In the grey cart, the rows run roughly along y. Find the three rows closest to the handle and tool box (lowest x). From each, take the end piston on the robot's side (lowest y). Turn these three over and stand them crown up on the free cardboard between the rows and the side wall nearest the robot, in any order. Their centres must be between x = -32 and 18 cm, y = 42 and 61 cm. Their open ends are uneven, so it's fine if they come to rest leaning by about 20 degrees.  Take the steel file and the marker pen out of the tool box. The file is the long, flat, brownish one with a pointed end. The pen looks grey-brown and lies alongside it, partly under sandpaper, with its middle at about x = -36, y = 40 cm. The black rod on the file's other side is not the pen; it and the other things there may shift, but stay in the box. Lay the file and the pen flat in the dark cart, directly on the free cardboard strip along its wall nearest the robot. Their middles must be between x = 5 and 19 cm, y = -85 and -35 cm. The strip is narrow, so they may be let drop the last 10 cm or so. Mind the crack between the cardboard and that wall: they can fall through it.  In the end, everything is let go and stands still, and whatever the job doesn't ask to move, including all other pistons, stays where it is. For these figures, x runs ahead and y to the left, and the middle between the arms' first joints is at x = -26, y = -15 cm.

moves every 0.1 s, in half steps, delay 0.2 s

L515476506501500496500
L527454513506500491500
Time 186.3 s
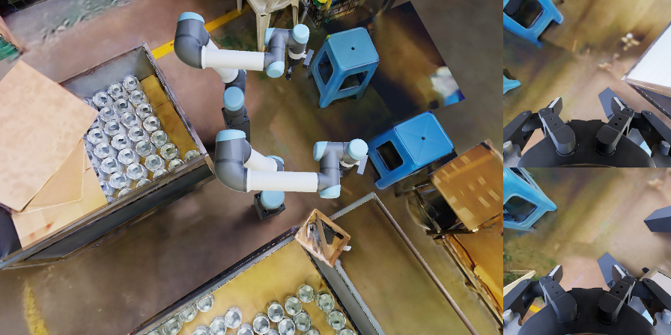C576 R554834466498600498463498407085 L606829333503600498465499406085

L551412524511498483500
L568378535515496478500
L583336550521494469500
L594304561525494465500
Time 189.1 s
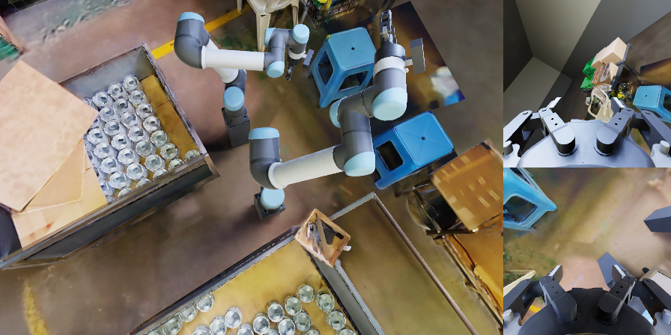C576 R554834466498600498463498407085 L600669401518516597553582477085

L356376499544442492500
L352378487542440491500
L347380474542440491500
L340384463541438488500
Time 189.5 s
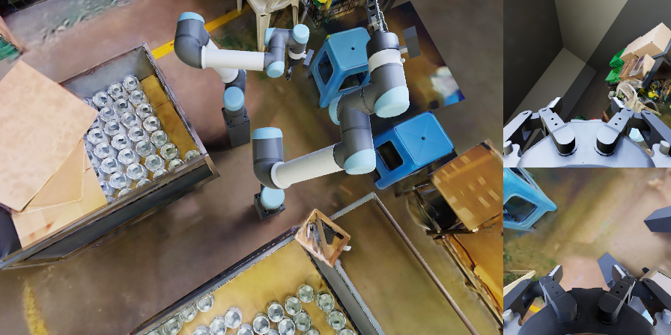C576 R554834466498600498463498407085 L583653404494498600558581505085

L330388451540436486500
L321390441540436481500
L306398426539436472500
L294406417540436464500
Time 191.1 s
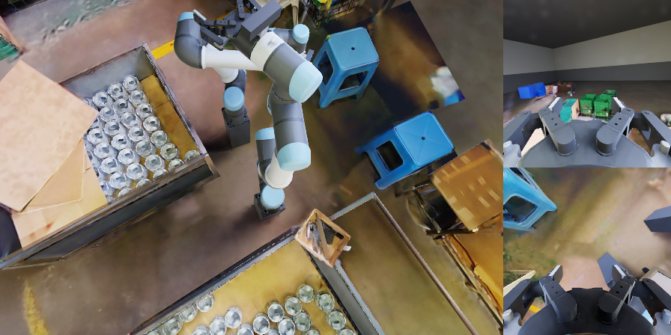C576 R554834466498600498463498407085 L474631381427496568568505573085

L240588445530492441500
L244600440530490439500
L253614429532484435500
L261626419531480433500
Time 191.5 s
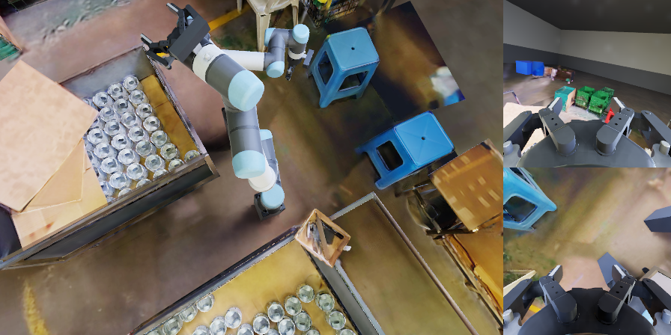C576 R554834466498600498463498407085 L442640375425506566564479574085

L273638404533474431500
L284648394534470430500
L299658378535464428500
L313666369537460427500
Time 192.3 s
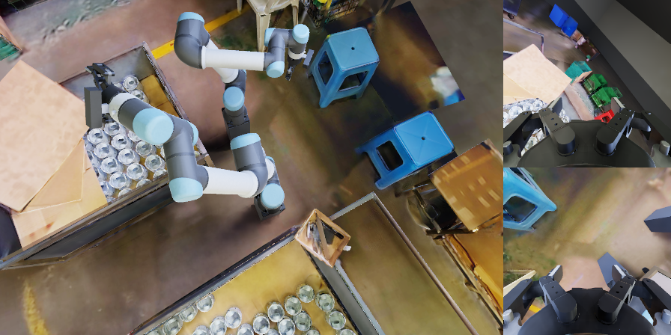C576 R554834466498600498463498407085 L390674350422533554519431570085

L405696325537440428500
L421698318536438430500
L444698310536434430500
L461696304535432432500
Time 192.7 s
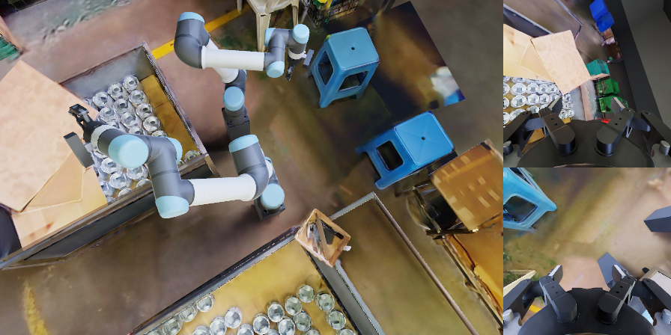C576 R554834466498600498463498407085 L374697331424550542481421558085

L485692298535426434500
L503690295534424436500
L528684292533420438500
L548678291530418439500
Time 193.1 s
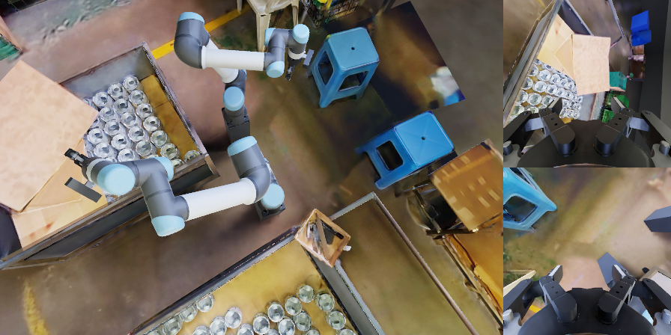C576 R554834466498600498463498407085 L368721307431565530444425535085

L569668293529416443500
L587660296526414444500
L594638316522420450500
L599620335519426456500
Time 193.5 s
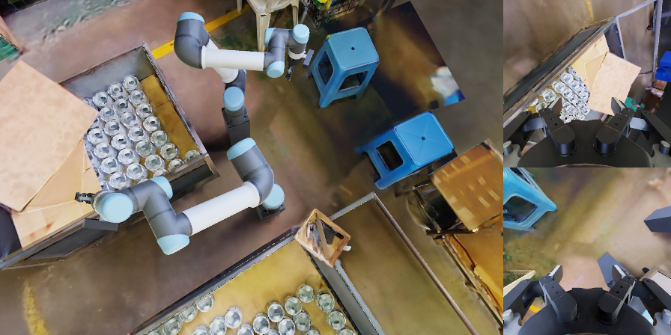C576 R554834466498600498463498407085 L372743282441579518420440503085

L589592367513438466500
L575568396510450474500
L553544431507466483500
L534524457504480489500
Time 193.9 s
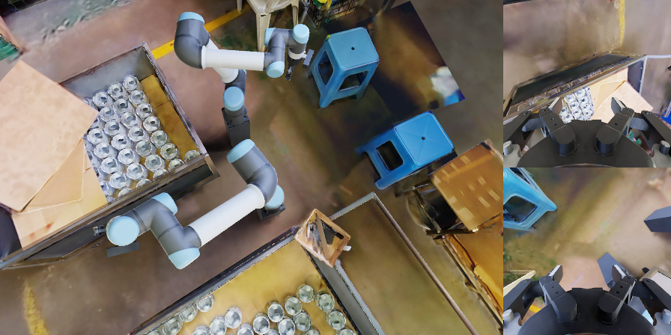C576 R554834466498600498463498407085 L383758262453588509414457472085

L520512478502488494500
L511504489501494498500
L506500496
L503498497
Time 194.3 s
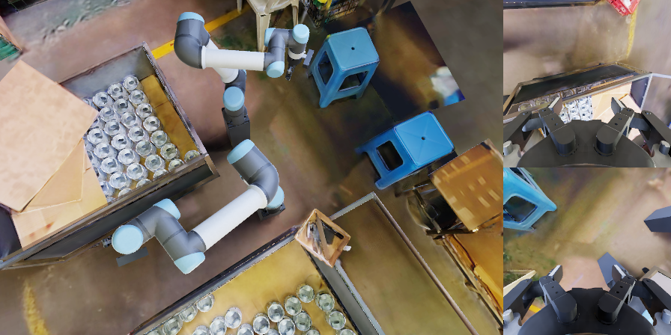C576 R554834466498600498463498407085 L388763255458591506415463462085

hold
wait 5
L508512480501492496500
L517524457503484493500
L533544421506470485500
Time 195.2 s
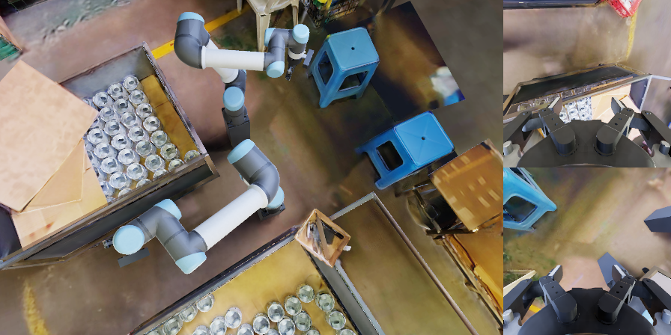C576 R554834466498600498463498407085 L389763254458590505416463461085

L547562392507460481500
L562576370509450478500
L573584357510444474500
L584588352510440474500
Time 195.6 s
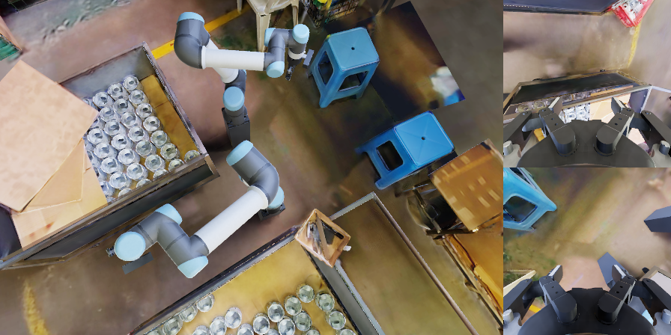C576 R554834466498600498463498407085 L392766247461592503419467452085

L591588351511440472500
L598590354513440473500
L605588359513440473500
L612588363512438475500
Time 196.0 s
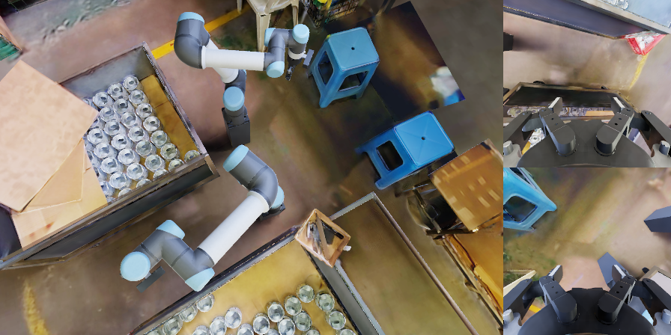C576 R554834466498600498463498407085 L402776229471596498430477432085

L616588369510438474500
L623586374510438474500
L627586380510438474500
L633584387510440474500
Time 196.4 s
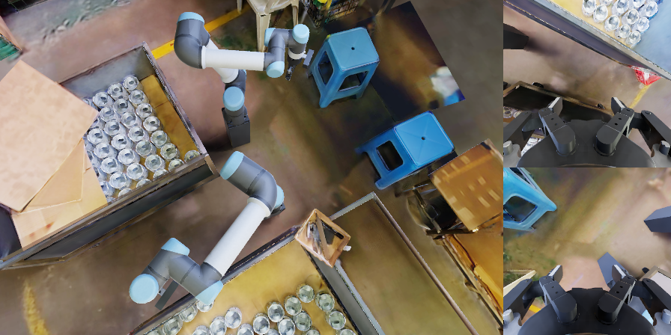C576 R554834466498600498463498407085 L415786213482598496448487416085

L636582390510440474500
L641582399510440474500
L643580404510440474500
L649578410508440473500
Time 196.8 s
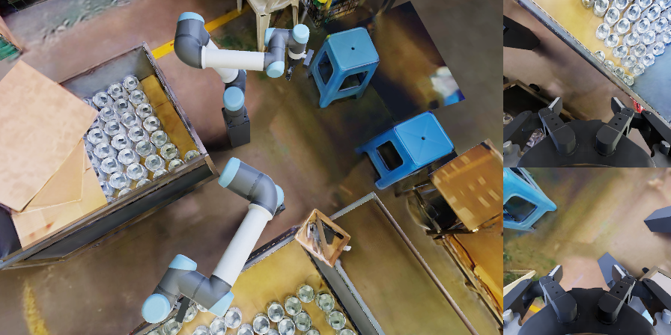C576 R554834466498600498463498407085 L432796197495600497473496404085

L651578416508440473500
L655576423508442473500
L657574428508442473500
L660572436508442473500
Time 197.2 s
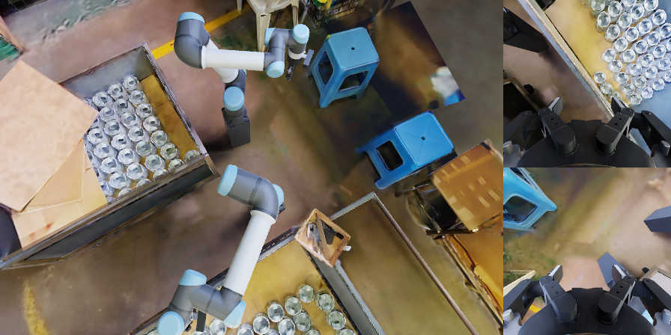C576 R554834466498600498463498407085 L448804187505600499495500400085

L662572443509442471500
L665570451509442471500
L666570456509442471500
L663566463508444473500
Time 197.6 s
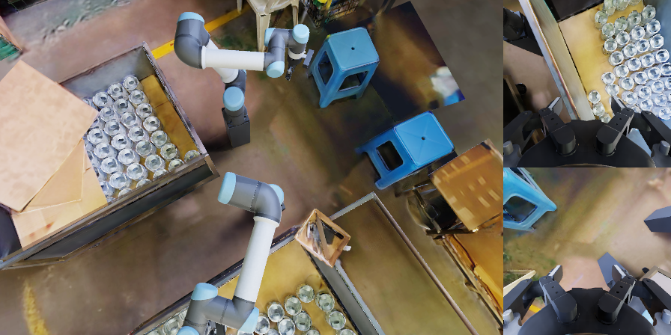C576 R554834466498600498463498407085 L467812179515599505519502402085

L658562470508448473500
L635554478507456477500
L615544485507464481500
L578532492505474487500
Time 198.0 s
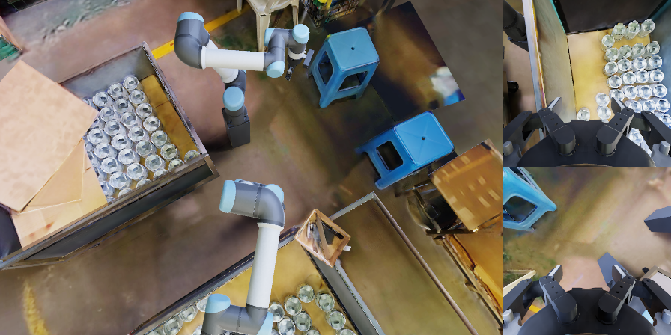C576 R554834466498600498463498407085 L486819174524596512541501409085

L549522496503484493500
L526516499504492495500
L513510501
L506508500
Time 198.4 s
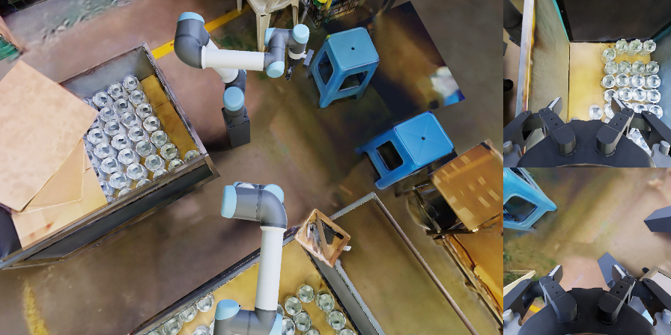C576 R554834466498600498463498407085 L497823173528594517552499415085

L502508501
L502506501
hold
hold
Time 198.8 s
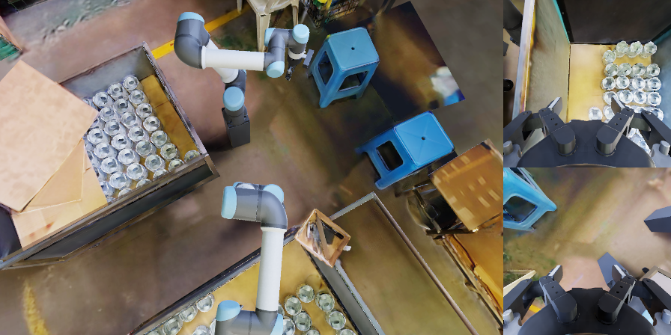C576 R554834466498600498463498407085 L499824173529594518553500415085

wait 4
L507522494499502497500
L514546491500506494500
L527588481503512488500
L538624474506518485500
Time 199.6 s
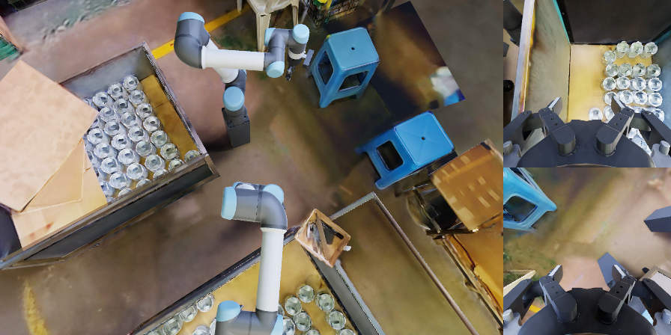C576 R554834466498600498463498407085 L499825173530594519553500415085

L549658468507524481487
L557680464509528478487
L560692461510530476487
L563696460508530475490
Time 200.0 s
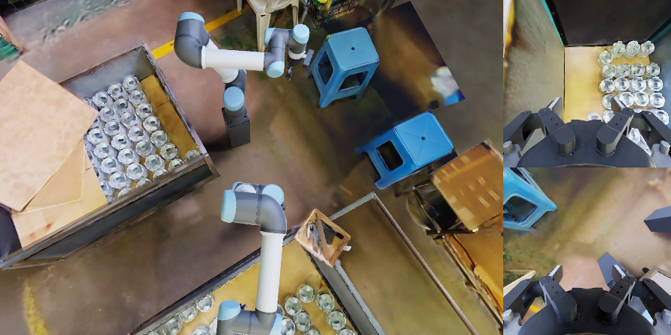C576 R554834466498600498463498407085 L503838170536591518547499412084

L562694462508530475500
L562692462508528475500
L559684465510526476477
L556676466509526478477
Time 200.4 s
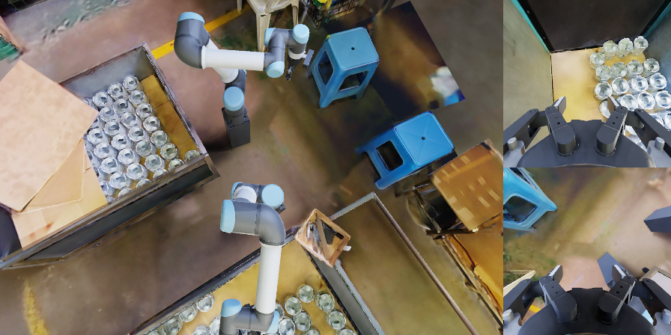C576 R554834466498600498463498407085 L510861165547587516535498407072

L551664468508524480477
L548654470507522481490
L547650473505522481491
L546648475505520483500
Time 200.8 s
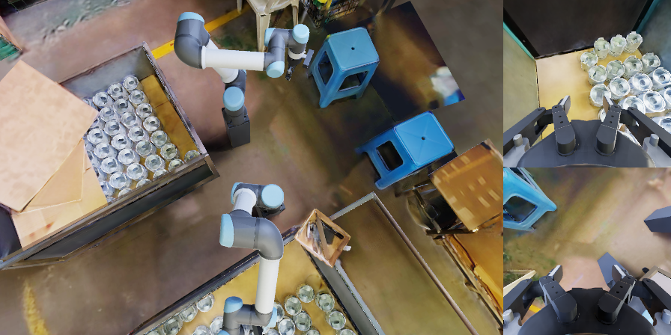C576 R554834466498600498463498407085 L517883161557581513525499403053

L544644481504516484500
L543640485504514489500
L540634490503510493500
L538628496502506494500
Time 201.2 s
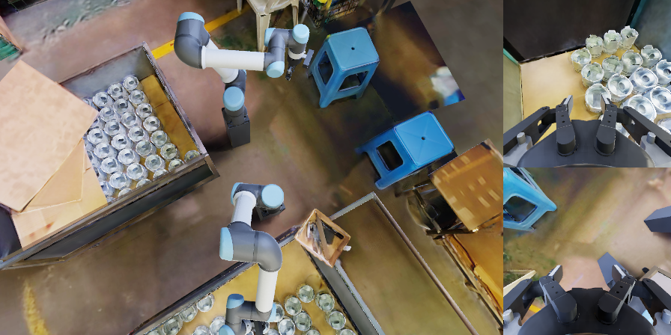C576 R554834466498600498463498407085 L523901157564576510517499401049

L532614500
L527600502
L519570501
L513546501
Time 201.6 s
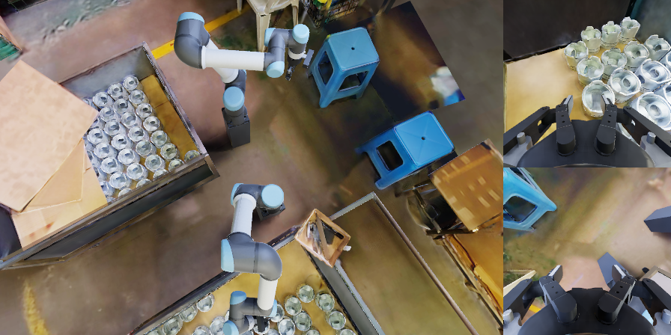C576 R554834466498600498463498407085 L527916157566575509513500401049

L508524501
L504512500
L502506501
hold
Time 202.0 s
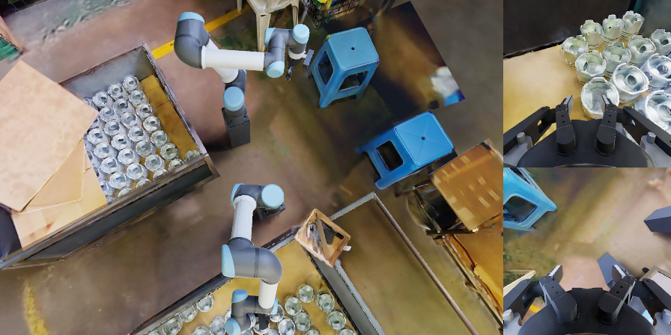C576 R554834466498600498463498407085 L529923157566574509513500401049

hold
hold
hold
hold
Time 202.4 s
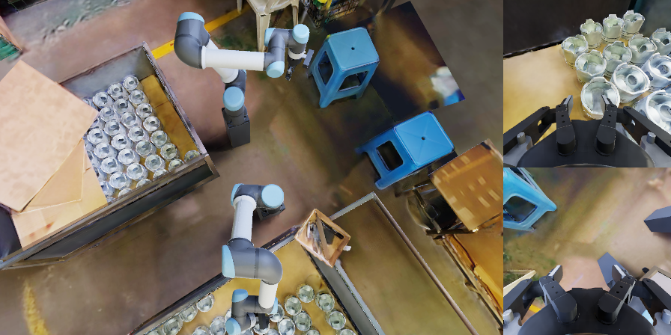C576 R554834466498600498463498407085 L529924157566574509513500401049

L508514501
L518530503
L526542504
L532548506
L533548504
L533546504
L531542504
